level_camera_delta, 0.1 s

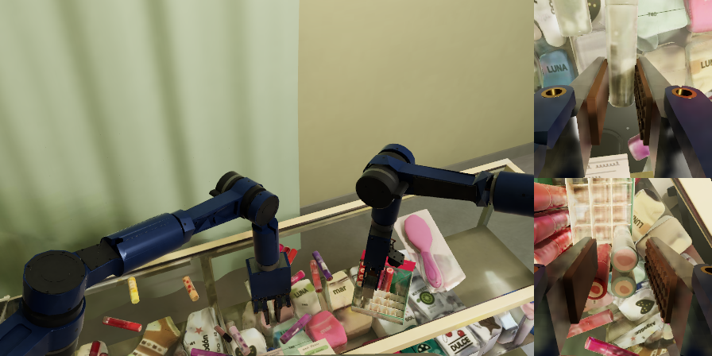R 203 846 638, -1 100 -2, -33 -2 -94, 31. L -5 920 615, 3 100 1, 98 -3 20, 15. Camera 936, -1 65 76, 100 2 0

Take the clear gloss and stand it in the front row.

R500485500500500500501 L500485500500500500494
